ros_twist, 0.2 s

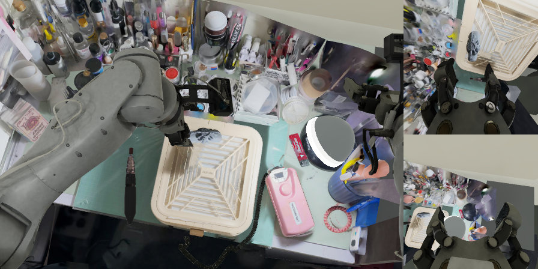R 556 -257 319, 78 10 -62, 12 -99 -1, 121. L 485 76 144, 9 -27 -96, -97 -25 -2, 63. Camera 197 3 1027, 30 4 -95, 14 -99 0

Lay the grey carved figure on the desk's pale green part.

right_twist: {linear: {x: 0.000, y: 0.000, z: 0.000}, angular: {x: 0.00, y: 0.00, z: 0.00}}
right_gripper: {position: 0.121}
left_twist: {linear: {x: -0.001, y: -0.035, z: -0.007}, angular: {x: 0.01, y: 0.04, z: -0.11}}
left_gripper: {position: 0.063}
